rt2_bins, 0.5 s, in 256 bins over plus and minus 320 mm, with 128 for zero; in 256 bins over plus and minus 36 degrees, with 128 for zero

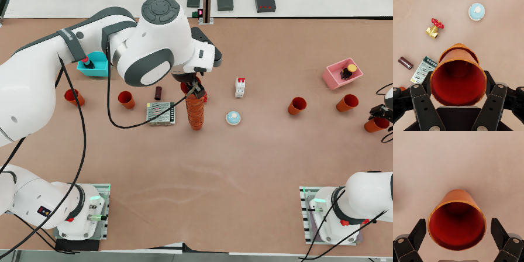R 340 -775 61, 1 0 -100, -60 -80 0, 88. L 344 57 386, 11 -14 -98, -81 -59 -1, 68. Camera -39 29 1061, 32 2 -95, 1 -100 -1

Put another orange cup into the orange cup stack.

0 128 128 128 128 128 128 0 129 126 123 143 139 129 173
